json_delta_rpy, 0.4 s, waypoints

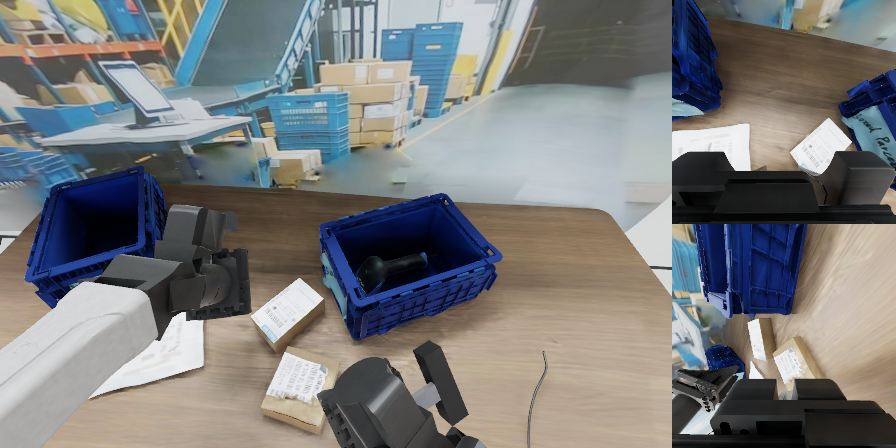R 243 13 113, 64 29 -71, -60 -39 -70, 0. L 381 174 116, 59 5 -81, 12 -99 3, 46. Camera 100 -10 607, 70 1 -71, 1 -100 -1

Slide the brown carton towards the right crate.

{"right": {"position": {"x": -11.7, "y": 16.2, "z": -5.3}, "rotation": {"roll": 4.5, "pitch": -0.1, "yaw": 1.2}}, "left": {"position": {"x": -16.9, "y": -1.1, "z": 7.2}, "rotation": {"roll": 0.6, "pitch": -4.0, "yaw": -11.3}, "grip": 0.76}}
